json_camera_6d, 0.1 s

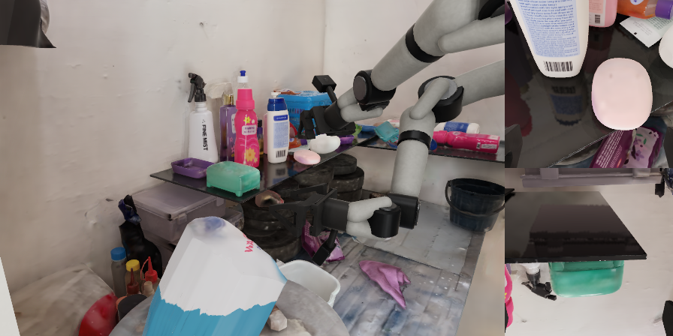R 68 70 731, -84 -17 52, -54 26 -80, 89. L 156 -88 890, -34 29 89, 91 -13 39, 81. Camera 574, 0 -95 -31
{"right": {"position": [0.068, 0.070, 0.731], "rotation": [-0.002, 0.952, 0.305, -0.542, 0.255, -0.801], "gripper": 0.089}, "left": {"position": [0.156, -0.088, 0.890], "rotation": [-0.230, -0.948, 0.222, 0.910, -0.129, 0.394], "gripper": 0.081}}

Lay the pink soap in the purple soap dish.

{"right": {"position": [0.068, 0.070, 0.731], "rotation": [-0.001, 0.953, 0.304, -0.540, 0.255, -0.802], "gripper": 0.090}, "left": {"position": [0.168, -0.093, 0.898], "rotation": [-0.213, -0.957, 0.199, 0.918, -0.126, 0.377], "gripper": 0.081}}
